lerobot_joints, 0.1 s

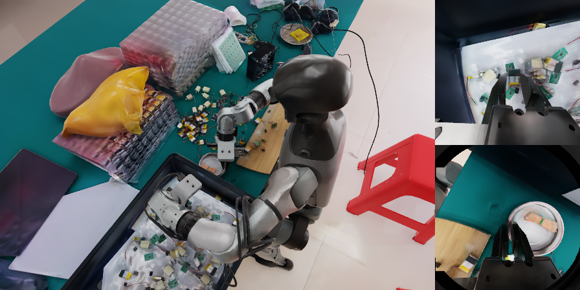R joints -61 -28 56 -11 -1 44 69, 203 29 29, -20 47 -86, 93 36 -2, 3. L joints -68 78 -69 15 -18 -12 -74, 255 210 51, -12 -33 -94, -94 33 0, 22. Camera 62 418 867, 20 -47 -86, -92 -40 0
{"right_j1.pos": -61.4, "right_j2.pos": -28.0, "right_j3.pos": 56.5, "right_j4.pos": -10.6, "right_j5.pos": -1.1, "right_j6.pos": 43.6, "right_j7.pos": 68.6, "right_grip.pos": 4, "left_j1.pos": -67.9, "left_j2.pos": 78.1, "left_j3.pos": -69.4, "left_j4.pos": 14.7, "left_j5.pos": -18.2, "left_j6.pos": -12.2, "left_j7.pos": -73.8, "left_grip.pos": 27}

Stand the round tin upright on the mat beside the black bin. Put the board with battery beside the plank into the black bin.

{"right_j1.pos": -60.8, "right_j2.pos": -26.1, "right_j3.pos": 58.2, "right_j4.pos": -8.0, "right_j5.pos": -2.3, "right_j6.pos": 41.7, "right_j7.pos": 66.8, "right_grip.pos": 0, "left_j1.pos": -68.0, "left_j2.pos": 79.3, "left_j3.pos": -68.9, "left_j4.pos": 15.0, "left_j5.pos": -20.2, "left_j6.pos": -11.8, "left_j7.pos": -74.8, "left_grip.pos": 37}
